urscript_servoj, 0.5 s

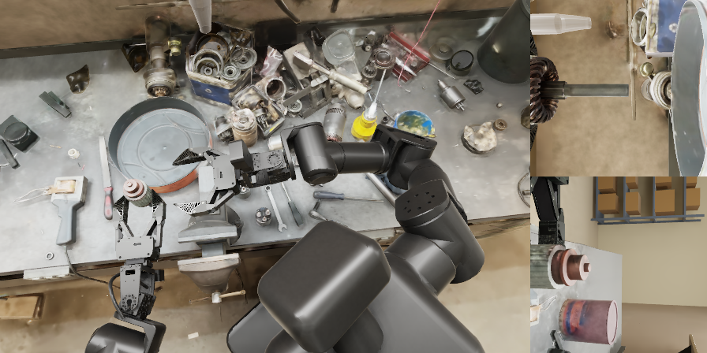R joints -30 -43 39 -134 -56 31 -6, 451 70 290, 55 83 -13, 83 -55 1, 95. L joints -56 75 -90 -124 -121 24 -22, 502 124 245, 83 -56 -1, 56 83 0, 54. Camera 109 74 1001, 28 -25 -93, -65 -76 1
servoj([-0.5312, -0.7472, 0.6773, -2.3316, -0.9807, 0.5464, -0.1041]) # right
rq_move(0) # right
servoj([-0.9724, 1.3143, -1.5639, -2.1704, -2.1162, 0.4135, -0.3870]) # left
rq_move(110) # left

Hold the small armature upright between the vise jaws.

servoj([-0.5509, -0.7537, 0.7143, -2.3202, -0.9945, 0.5314, -0.1271]) # right
rq_move(6) # right
rq_move(220) # left
